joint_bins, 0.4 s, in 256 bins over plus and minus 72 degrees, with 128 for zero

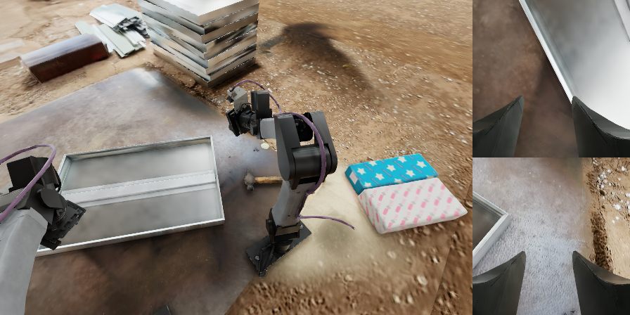R joints -23 92 50 13 -26 -21, 430 -344 128, 90 10 -43, 16 -98 11, 49. L joints -5 76 64 -51 -26 -37, 296 261 165, 45 40 -80, 63 -77 -4, 50. Camera -115 9 714, 53 -35 -78, -55 -84 0

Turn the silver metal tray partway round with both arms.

147 156 175 86 115 105 146 123 139 120 135 116 100 145
